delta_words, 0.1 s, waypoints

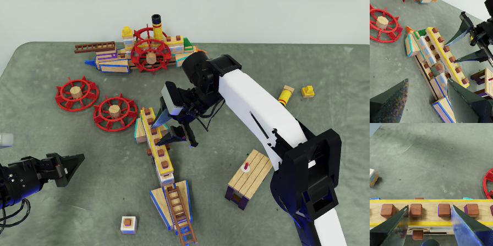R -62 576 382, -71 66 -24, -32 0 95, 45. L -218 500 271, 52 51 69, 81 -54 -21, 43. Camera 708, 0 81 58, 100 0 0

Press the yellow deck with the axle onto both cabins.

R right 1 down 7 tipaway 0 close 45 L away 1 tipaway 0 open 1
